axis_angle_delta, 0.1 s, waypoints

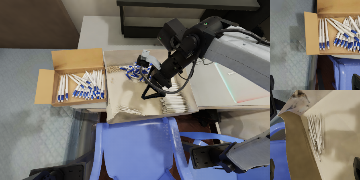R 290 -43 152, -28 62 -73, 77 -30 -56, 97. L 277 384 296, 45 0 -89, 2 -100 1, 98. Camera 153 35 530, 33 -8 -94, -11 -99 5

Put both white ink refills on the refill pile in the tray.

right position: 0.3 -0.3 0.4; rotation: -0.16 -0.33 -0.93 0.6; gripper: 9.8
left position: 0.0 0.0 0.0; gripper: 9.8
